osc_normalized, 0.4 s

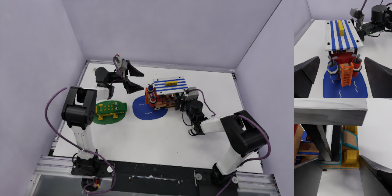R 407 -142 90, 93 24 -26, 25 -97 -1, 63. L 401 100 247, 9 -99 8, -100 -9 0, 89. Camera -135 50 882, 56 2 -83, 7 -100 3

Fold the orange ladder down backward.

[0.005, -0.009, 0.002, 0.000, 0.000, 0.000, 0.51, 0.000, 0.000, 0.000, 0.000, 0.000, 0.000, -0.98]
